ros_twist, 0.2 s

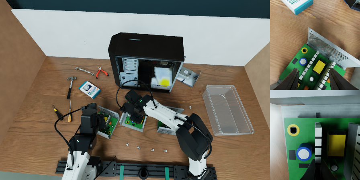R 280 66 64, 5 20 -98, 96 -29 -1, 6. L 242 268 153, 68 14 -72, 27 -96 7, 36. Camera 6 48 870, 50 3 -87, 6 -100 0

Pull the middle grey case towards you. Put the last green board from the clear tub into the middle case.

right_twist: {linear: {x: -0.016, y: 0.013, z: -0.002}, angular: {x: 0.03, y: 0.01, z: 0.07}}
right_gripper: {position: 0.000}
left_twist: {linear: {x: 0.000, y: 0.000, z: 0.000}, angular: {x: 0.00, y: 0.00, z: 0.00}}
left_gripper: {position: 0.036}
